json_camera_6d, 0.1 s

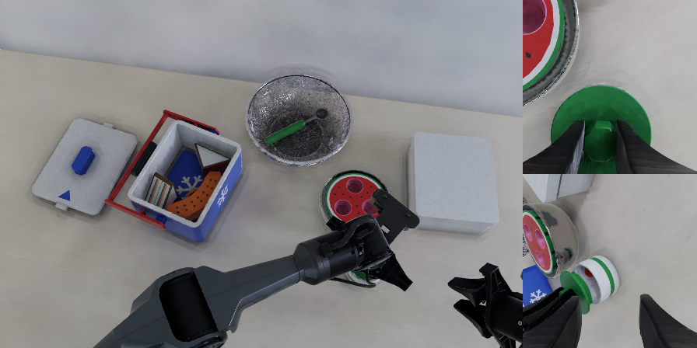R 327 197 856, -49 -17 86, 32 88 36, 40. L 190 145 919, 23 23 94, 73 60 -33, 22. Camera 963, 0 -46 -89
{"right": {"position": [0.327, 0.197, 0.856], "rotation": [0.814, -0.445, 0.373, 0.318, 0.879, 0.356], "gripper": 0.040}, "left": {"position": [0.190, 0.145, 0.919], "rotation": [0.645, -0.763, 0.031, 0.728, 0.602, -0.328], "gripper": 0.022}}

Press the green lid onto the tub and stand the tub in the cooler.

{"right": {"position": [0.327, 0.197, 0.856], "rotation": [0.814, -0.445, 0.373, 0.318, 0.879, 0.356], "gripper": 0.040}, "left": {"position": [0.193, 0.148, 0.928], "rotation": [0.623, -0.781, -0.034, 0.726, 0.594, -0.347], "gripper": 0.012}}
